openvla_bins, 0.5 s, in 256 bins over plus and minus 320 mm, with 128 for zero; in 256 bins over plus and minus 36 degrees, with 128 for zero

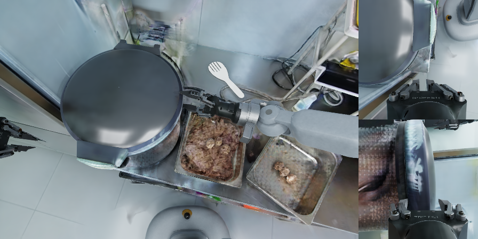R 9 -67 649, -96 -25 14, 0 -48 -87, 69. L -372 61 496, 8 22 97, -14 97 -20, 16. Camera 876, 0 -40 -91

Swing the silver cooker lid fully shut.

132 129 127 128 128 128 169 128 128 128 128 128 128 40
